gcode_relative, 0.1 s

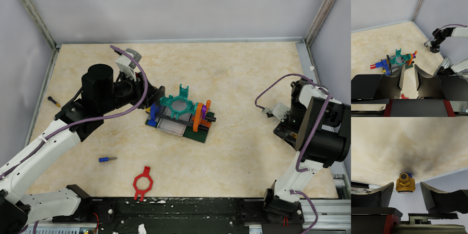R 237 -454 33, -17 -19 -97, 73 -69 1, 80. L 290 48 292, 63 -72 -29, -62 -70 36, 29. Camera -167 -35 953, 49 4 -87, 1 -100 -4

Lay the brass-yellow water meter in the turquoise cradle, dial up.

T1 G91 G1 X0.0 Y0.0 Z0.0 A0.0 B0.0 C0.0 S79.6
T2 G91 G1 X0.0 Y0.0 Z0.0 A0.0 B0.0 C0.0 S29.3
